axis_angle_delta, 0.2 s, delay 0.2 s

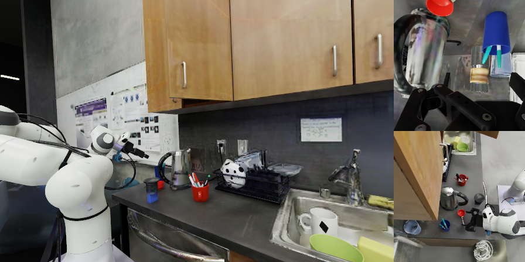R 453 341 199, 78 -26 -57, 27 96 -7, 88. Camera -184 -547 377, 81 59 -2, 59 -81 -4

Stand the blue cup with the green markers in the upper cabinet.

position: 5.9 5.5 -9.8; rotation: 0.15 -0.86 -0.49 8.4
